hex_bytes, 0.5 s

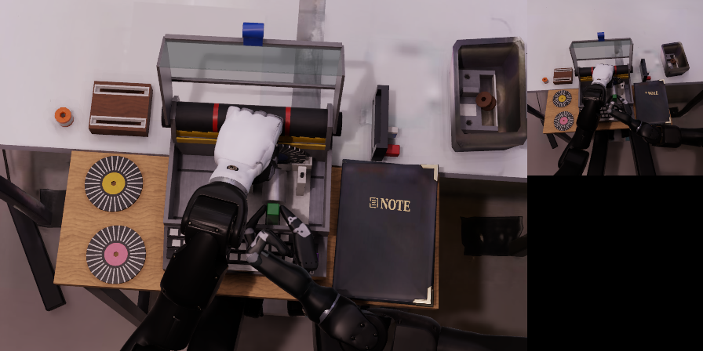R 14 1159 294, -4 25 97, -100 -9 -2, 18, tips -28 94 160, -33 136 174, -34 100 113, -51 109 108, -69 116 101. L 17 1169 392, 29 95 11, 22 -17 96, 4, tips -11 118 149, -9 153 144, 8 124 97, 22 122 94, 44 125 93. Camera 1267, 0 96 28, 100 0 0

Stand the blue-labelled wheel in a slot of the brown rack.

7EF7EA8078197D580AFFF80080080080080080080080080080080080080080080079083D6D5800800800FFF800800800800800800800800800800800800800800800
